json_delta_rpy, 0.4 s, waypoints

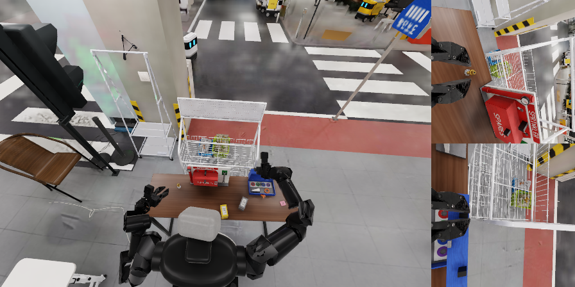R 611 -368 223, 54 1 -84, 2 -100 0, 10. L 405 301 246, 76 -31 -57, -37 -93 0, 25. Camera -45 -56 1357, 62 2 -79, 5 -100 1

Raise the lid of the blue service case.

{"right": {"position": {"x": 32.0, "y": 1.7, "z": -8.3}, "rotation": {"roll": -0.1, "pitch": 5.4, "yaw": 0.0}, "grip": 0.07}, "left": {"position": {"x": -0.3, "y": 0.3, "z": -0.5}, "rotation": {"roll": 0.2, "pitch": 0.1, "yaw": -0.3}, "grip": 0.27}}
